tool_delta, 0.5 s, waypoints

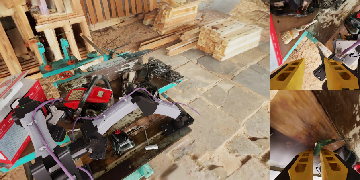R -167 823 471, 1 96 27, 13 -27 96, 12. L -345 675 466, 9 94 32, 97 0 -25, 42. Camera 837, 0 66 75, 100 0 0

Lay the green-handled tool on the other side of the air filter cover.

R495520447500502499514 L500500500500500500501
